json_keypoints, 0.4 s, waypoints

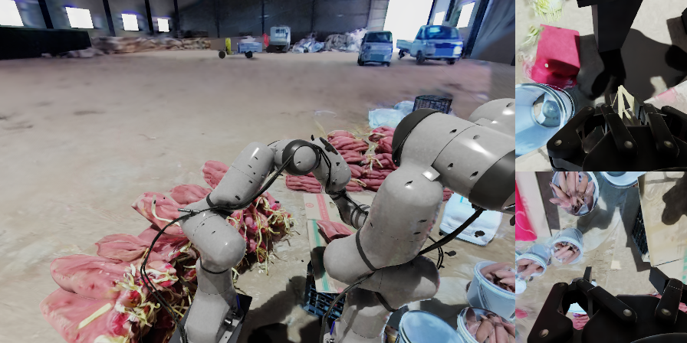R 375 -631 348, 34 -7 -94, 20 98 0, 89. L 234 -292 42, -41 9 -91, 22 98 0, 37. Camera -520 -73 883, 86 25 -45, 28 -96 0
{"right": {"points": [334.2, -622.2, 460.1, 363.9, -684.2, 347.7, 385.8, -577.9, 347.3]}, "left": {"points": [283.3, -303.9, 151.1, 240.4, -264.6, 42.3, 227.8, -320.4, 42.2]}}

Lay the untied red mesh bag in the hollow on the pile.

{"right": {"points": [334.0, -622.6, 460.1, 363.7, -684.8, 347.9, 385.7, -578.5, 347.3]}, "left": {"points": [282.3, -307.2, 136.0, 237.7, -277.9, 27.0, 229.6, -313.0, 26.9]}}
